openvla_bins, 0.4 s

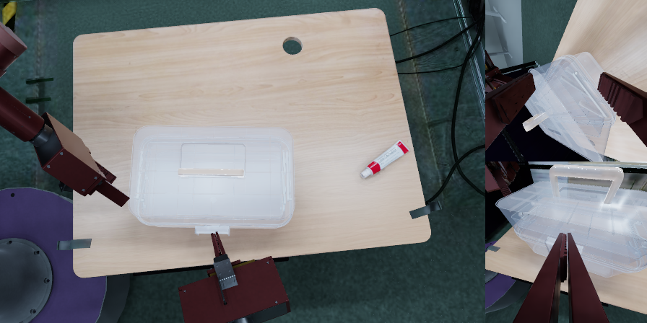R -46 144 755, -28 -67 68, 95 -31 8, 0. L -239 49 781, 51 55 66, -51 -42 75, 73. Camera 946, 0 -25 -97

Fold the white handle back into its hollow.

128 117 119 116 133 126 0 126 125 129 149 128 147 198
